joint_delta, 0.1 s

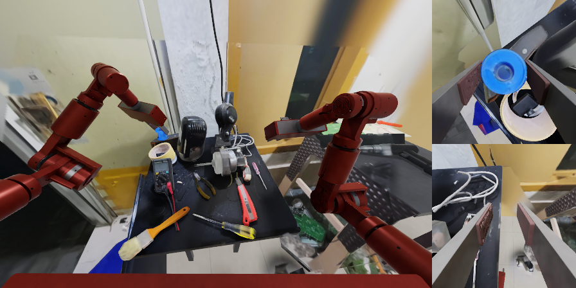R joints 163 -97 -90 -93 0 124 -3, 591 -236 126, 66 10 -74, 15 -99 0, 32. L joints -160 -86 128 -76 -39 101 -18, 671 251 113, 43 -20 -88, -43 -90 -1, 52. Torso joints 540. Base. Head 0 37. Camera 107 1 469, 79 0 -61, 0 -100 0

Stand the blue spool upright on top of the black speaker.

R500500500500500500500501 L513480469501535514519459
